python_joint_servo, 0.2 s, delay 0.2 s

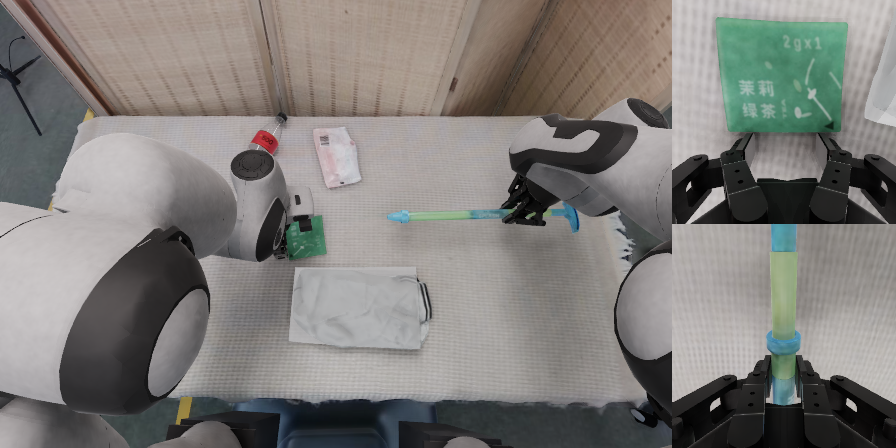R joints -10 17 -5 -127 20 138 10, 519 -356 99, -2 21 -98, -100 -8 0, 20. L joints -18 20 5 -142 -6 162 25, 461 157 17, 0 0 -100, -98 -22 0, 55. Camera 132 1 854, 41 3 -91, 5 -100 -1
right.servo_j([-0.172, 0.296, -0.083, -2.221, 0.344, 2.417, 0.182])
right.gripper.move(0.020)
left.servo_j([-0.313, 0.353, 0.094, -2.479, -0.104, 2.833, 0.440])
left.gripper.move(0.055)

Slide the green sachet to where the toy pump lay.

right.gripper.move(0.000)
left.servo_j([-0.392, 0.406, 0.071, -2.376, -0.084, 2.777, 0.368])
